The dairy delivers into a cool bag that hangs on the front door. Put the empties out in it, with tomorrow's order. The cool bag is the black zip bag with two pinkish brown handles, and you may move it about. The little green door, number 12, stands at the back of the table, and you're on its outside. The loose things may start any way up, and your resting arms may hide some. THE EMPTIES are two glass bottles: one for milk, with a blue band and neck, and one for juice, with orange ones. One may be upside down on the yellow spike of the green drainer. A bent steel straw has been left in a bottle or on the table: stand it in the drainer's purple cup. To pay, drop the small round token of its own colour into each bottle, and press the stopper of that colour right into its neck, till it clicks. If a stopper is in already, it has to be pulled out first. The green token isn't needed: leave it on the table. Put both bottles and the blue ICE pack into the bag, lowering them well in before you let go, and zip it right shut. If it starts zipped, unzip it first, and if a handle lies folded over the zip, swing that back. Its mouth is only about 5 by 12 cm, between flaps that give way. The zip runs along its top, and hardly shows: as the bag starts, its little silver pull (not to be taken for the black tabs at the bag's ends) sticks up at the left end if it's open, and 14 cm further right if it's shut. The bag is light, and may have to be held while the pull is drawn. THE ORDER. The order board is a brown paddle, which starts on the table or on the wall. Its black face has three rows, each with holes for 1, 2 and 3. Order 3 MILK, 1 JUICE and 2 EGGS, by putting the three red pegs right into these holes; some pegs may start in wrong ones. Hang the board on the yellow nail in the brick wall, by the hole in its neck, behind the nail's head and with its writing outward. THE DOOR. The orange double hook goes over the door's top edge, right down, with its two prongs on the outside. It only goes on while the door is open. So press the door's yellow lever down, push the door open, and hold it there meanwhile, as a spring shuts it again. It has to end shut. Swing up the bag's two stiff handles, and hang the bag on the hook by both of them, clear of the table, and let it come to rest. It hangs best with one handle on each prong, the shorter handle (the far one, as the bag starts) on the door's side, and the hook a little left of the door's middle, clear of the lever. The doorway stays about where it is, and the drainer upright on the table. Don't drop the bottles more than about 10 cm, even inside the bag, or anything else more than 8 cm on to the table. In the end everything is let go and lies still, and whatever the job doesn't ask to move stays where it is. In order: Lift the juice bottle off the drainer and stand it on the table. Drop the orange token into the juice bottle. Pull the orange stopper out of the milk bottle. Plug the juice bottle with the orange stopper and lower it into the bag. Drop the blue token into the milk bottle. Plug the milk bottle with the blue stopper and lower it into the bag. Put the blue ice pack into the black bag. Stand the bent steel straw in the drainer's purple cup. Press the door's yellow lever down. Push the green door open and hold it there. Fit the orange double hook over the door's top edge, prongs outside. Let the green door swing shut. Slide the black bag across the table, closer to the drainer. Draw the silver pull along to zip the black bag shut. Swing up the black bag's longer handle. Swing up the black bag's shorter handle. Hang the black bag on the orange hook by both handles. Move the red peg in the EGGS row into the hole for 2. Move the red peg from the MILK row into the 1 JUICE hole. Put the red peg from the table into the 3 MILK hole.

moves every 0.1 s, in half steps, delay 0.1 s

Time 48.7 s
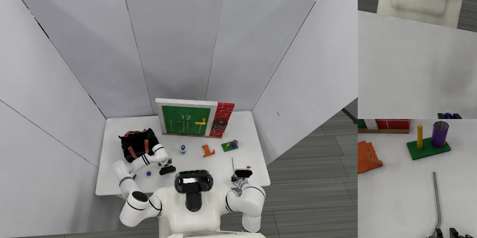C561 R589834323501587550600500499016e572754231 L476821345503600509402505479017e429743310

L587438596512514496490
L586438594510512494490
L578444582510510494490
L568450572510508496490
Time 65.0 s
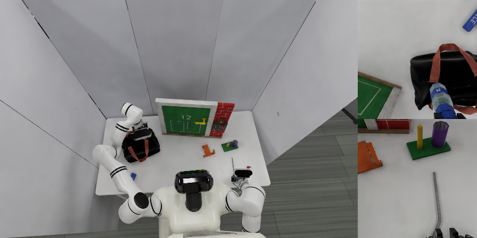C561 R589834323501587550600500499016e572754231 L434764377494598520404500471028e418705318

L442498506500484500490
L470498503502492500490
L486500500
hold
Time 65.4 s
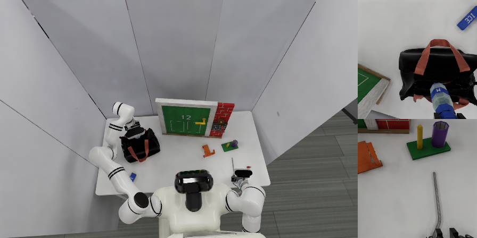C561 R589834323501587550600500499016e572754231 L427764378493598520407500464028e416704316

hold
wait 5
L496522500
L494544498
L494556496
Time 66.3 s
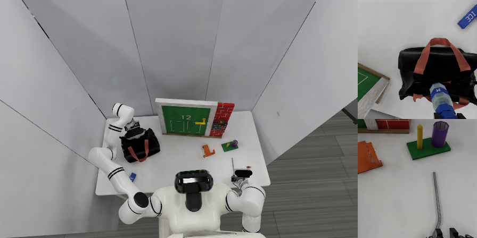C561 R589834323501587550600500499016e572754231 L426767378493598521407501464028e415706316

L498554496
L500562498
L500574496
L498550496
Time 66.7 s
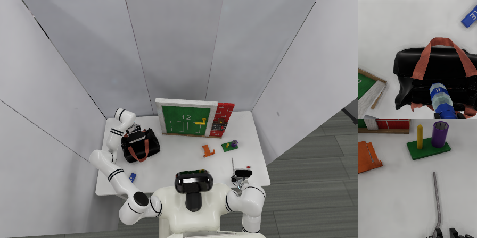C561 R589834323501587550600500499016e572754231 L426779378493598521407501464028e413713314

L500550496
L500562500
L500562496
L500560500
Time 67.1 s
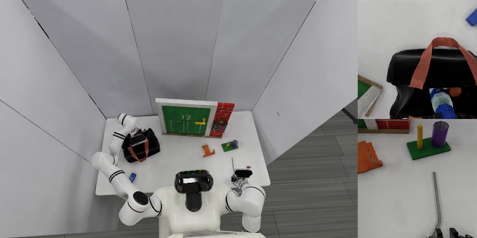C561 R589834323501587550600500499016e572754231 L426790378493598520407501464028e414719313

L498566506
L496560502
L498550504
L498544508
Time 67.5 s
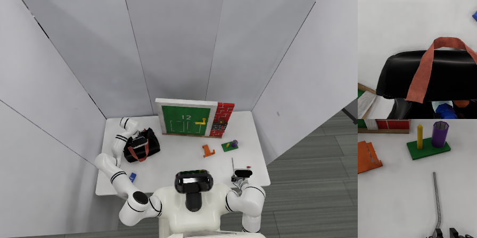C561 R589834323501587550600500499016e572754231 L425801379493598520407501464028e415724312

L498542506
L498534504
L498520502
L498516502
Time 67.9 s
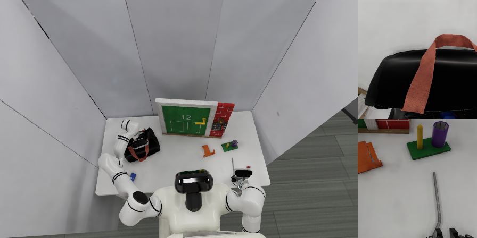C561 R589834323501587550600500499016e572754231 L425807380493598520407501464028e417727313

L498516502
L500516502
L500514504
L500514504
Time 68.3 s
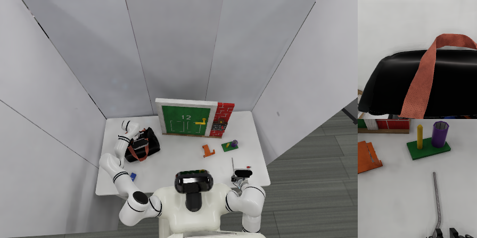C561 R589834323501587550600500499016e572754231 L424810381493598520407501463028e418728313

L500514504
L500514504
L500510502
L502504500498502502514
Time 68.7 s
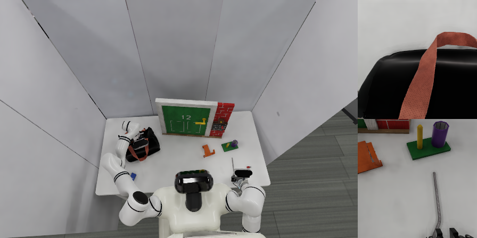C561 R589834323501587550600500499016e572754231 L424812382493598520407501463028e419729314

L500502500498502502509
L502500500500500500507
hold
hold
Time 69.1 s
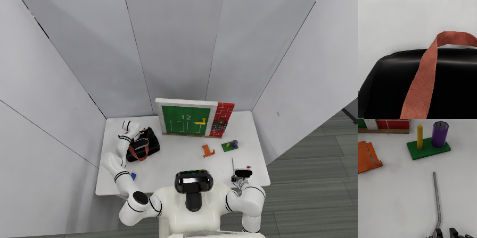C561 R589834323501587550600500499016e572754231 L424812382493598520407500464037e420729314

hold
hold
hold
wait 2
L502470490
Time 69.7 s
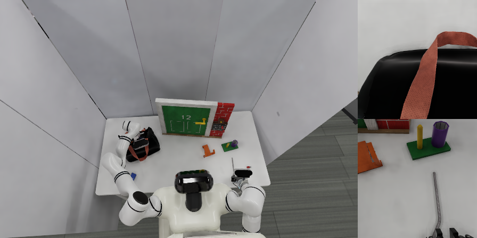C561 R589834323501587550600500499016e572754231 L424812382493598520407500464037e418728314

L506438482
L502414484
L500406488
L501398480
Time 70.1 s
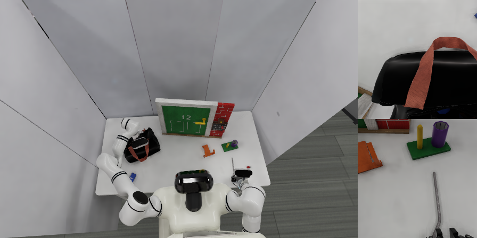C561 R589834323501587550600500499016e572754231 L425798378493598519407500463037e414723312

L501394474
L487426452504474492514
L480456433510448484514
L464486407511430476509
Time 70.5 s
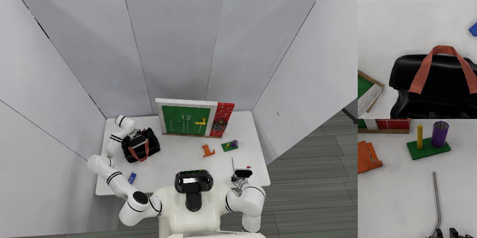C561 R589834323501587550600500499016e572754231 L425782369495597522416508446049e407719305

L459494395511418470500
L455514387509412466500e453558373
L457528387507412466500e474570363
L461552385505412462500
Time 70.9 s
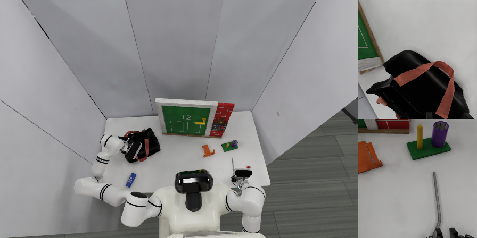C561 R589834323501587550600500499016e572754231 L418782348502595530468530410050e398728281

L465564387505414460500
L467580389501416458500
L467588393501418458500
L471594399501422458500
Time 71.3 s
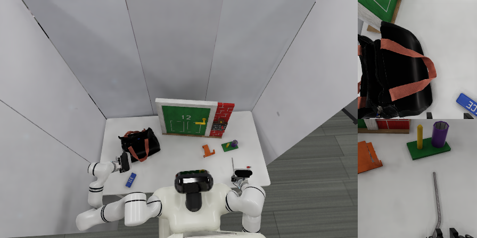C561 R589834323501587550600500499016e572754231 L411796327510592537534532411050e405742252

L474598405499426458500
L476602413497432460500
L478602421497438464500
L484590436499448468500
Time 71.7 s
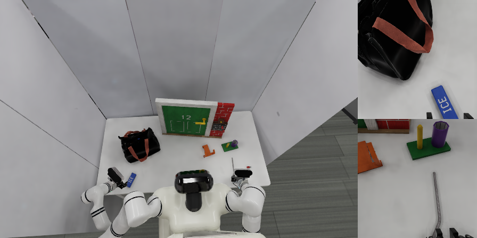C561 R589834323501587550600500499016e572754231 L406817309516589542578515439050e421750234

L487576446499456472500
L489556462501466480500
L491542474500474486500e524516505
L494520490500486492500
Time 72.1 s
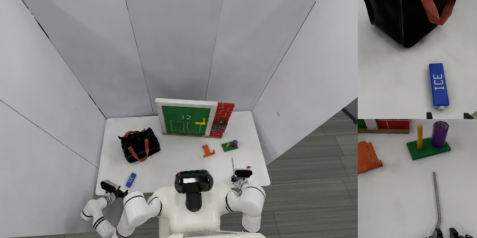C561 R589834323501587550600500499016e572754231 L403830300519587546592501460050e429753231

L500506500
L500498504
hold
hold
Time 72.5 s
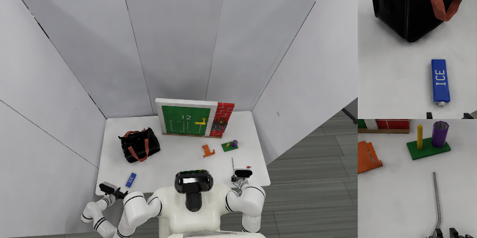C561 R589834323501587550600500499016e572754231 L403831300519587546592500462050e430755233

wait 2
L507514522
L515524538
L517520534
L511520524
L507522522
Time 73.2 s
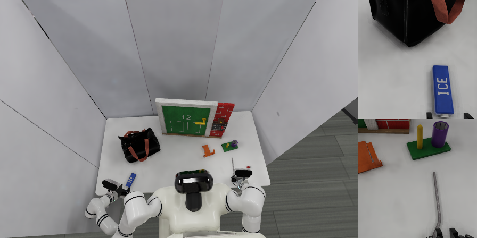C561 R589834323501587550600500499016e572754231 L405835306519587546593500462050e431757236

L509520522
L507516520
L506510512
L504510508
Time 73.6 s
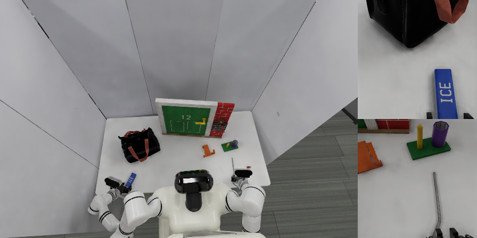C561 R589834323501587550600500499016e572754231 L407838309519587546592500462050e431758238

L502512506
L504512506
L504512508
L504512506
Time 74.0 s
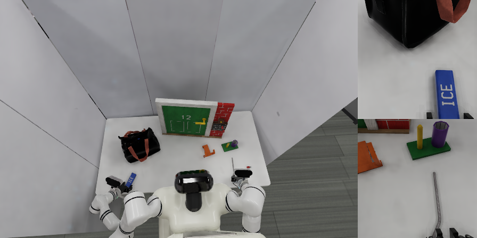C561 R589834323501587550600500499016e572754231 L407840311519587546593500462050e431759239

L504510506e494496498
L502506504500502500460e492494496
L496502500500502502460
L496500498500500502463
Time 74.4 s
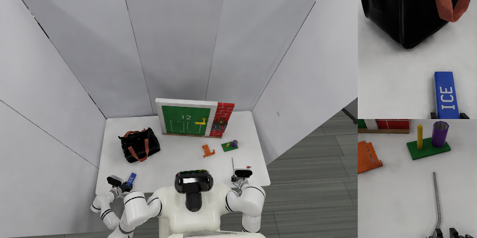C561 R589834323501587550600500499016e572754231 L408841311520586546592500461033e431759239

L498500500500500502469
L500502498500500500469
L500502500500500500469
hold
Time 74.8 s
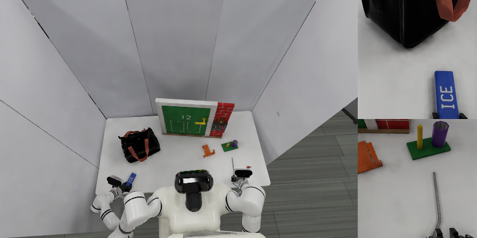C561 R589834323501587550600500499016e572754231 L408841311519586546592500461033e430758239

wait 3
L500464500
L500426502500502502490
L502402514504512510490
L503396522506520516490
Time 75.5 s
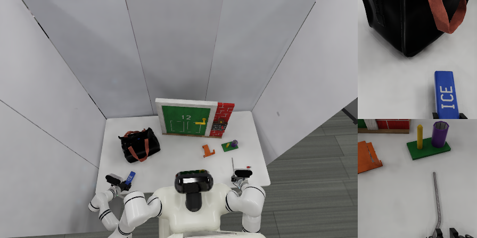C561 R589834323501587550600500499016e572754231 L408829313518587546591503459033e428756237

L511390544511534528490
L512388558513544538490
L518390571513552542490
L518392577513556546490
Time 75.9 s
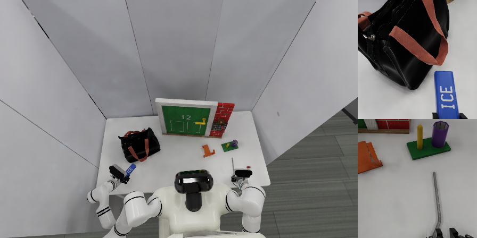C561 R589834323501587550600500499016e572754231 L411806324511586549571528436033e420752239

L520396583511558550490
L520398587511560554490
L519402597510566560490e427458620
L521408603508570564490e438446638
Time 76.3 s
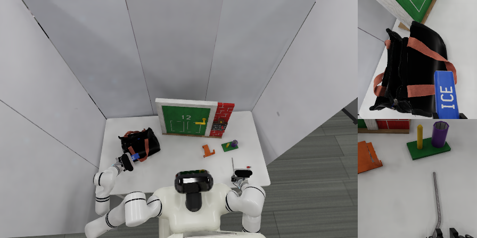C561 R589834323501587550600500499016e572754231 L415786342500585553522552417033e406744256

L525418609504570568490
L525426611502570570490
L523440611500568570490
L523454609498566568490
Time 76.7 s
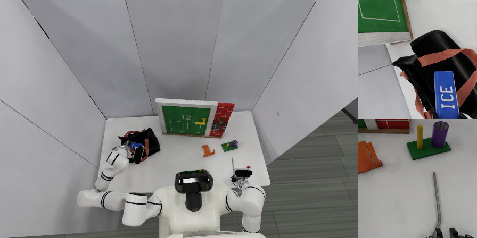C561 R589834323501587550600500499016e572754231 L420774363487582556454545424033e400732283

L525470599496558562490
L524480591497550554490
L522492575495542544490
L518496563495534538490
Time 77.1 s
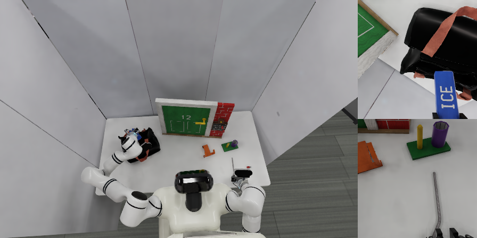C561 R589834323501587550600500499016e572754231 L424771380476577560416515448033e403723300

L515500544495524528490
L513500534497518520490
L508500518500510510490
L506500506
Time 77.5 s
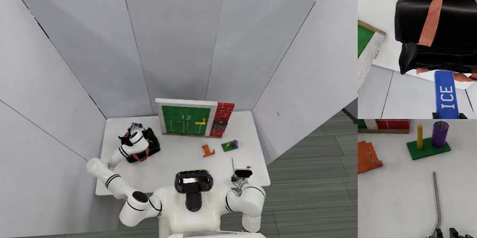C561 R589834323501587550600500499016e572754231 L426771388473574562409500460033e407721306

hold
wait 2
L504526492494500498490
L508554484490500496490
L509572478488500496490
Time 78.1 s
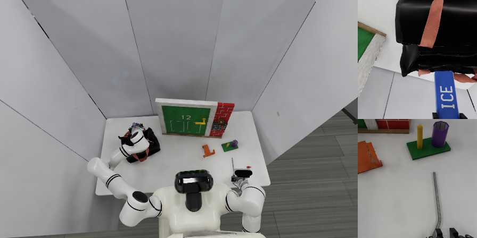C561 R589834323501587550600500499016e572754231 L427776386474576560408500460033e408723306

L507574478490498496490
L504544488494498496490
L507556478488500494490
L507564480488500494490
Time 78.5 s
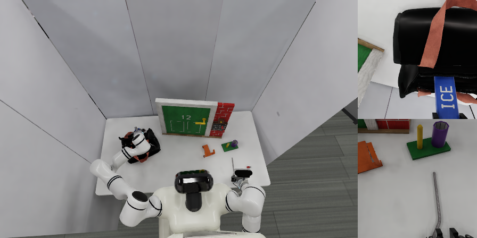C561 R589834323501587550600500499016e572754231 L428786384476580555408500460033e409728304

L504546484492498498490
L506538488490500496490
L504542490486500494490
L502534490488498494490
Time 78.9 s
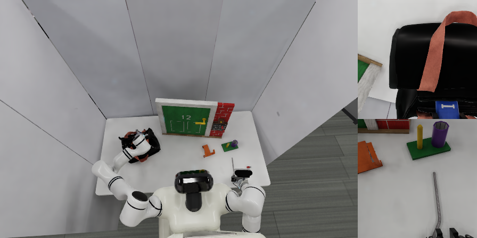C561 R589834323501587550600500499016e572754231 L429797381478585548408499460033e410730304

L502528496488500494490
L502528502488500494490
L504530498488498494490
L506524496490500494490
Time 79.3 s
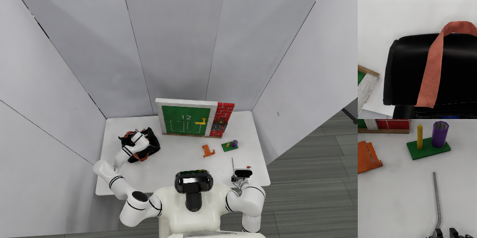C561 R589834323501587550600500499016e572754231 L428802381481589542409499459033e411731305

L506514498494500496490
L504512500494500496490
L502512502494500496490
L502512502494498496490
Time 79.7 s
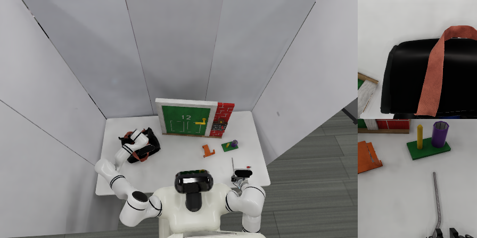C561 R589834323501587550600500499016e572754231 L428805381483591538408500460033e412731307

L504512502494500496490
L504512502494500496490
L504508500
L504504500498500498514
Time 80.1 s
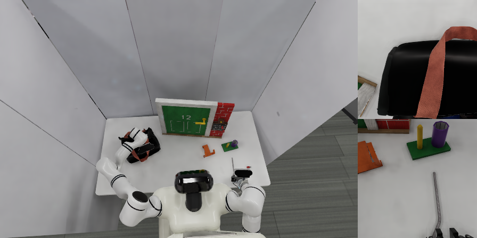C561 R589834323501587550600500499016e572754231 L428807381484592535409500460033e413731308

L504502498498500498509
L504502498500500498507
L504500498
hold
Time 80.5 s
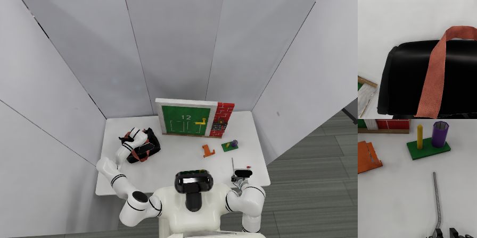C561 R589834323501587550600500499016e572754231 L429807381485592535408500460041e414731308

hold
hold
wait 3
R499510524 L502466496
R501522548 L502432492
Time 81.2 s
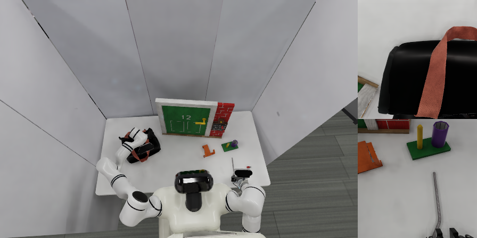C561 R589835324501587550600500499016e573755233 L429805380485593534409500460041e413729308

R499524552e531526539 L502412498502496498460
R497524542e537516531 L498412500504490496460
R501520526 L498444512511466476473
R502518518 L495478520517446458492
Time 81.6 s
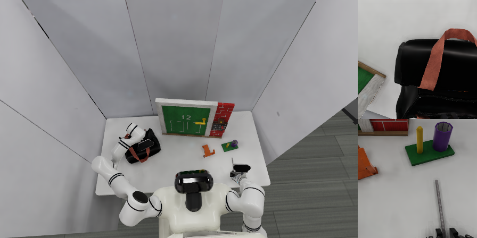C561 R589840332501587550600500499016e578759239 L430789381489593536415510449000e410725307

R502514510 L496498518517434448500
R502508506e532494501 L504500518516428442500
R500506502e536490497 L516498518512428438500
R504506500 L522498517510430436500
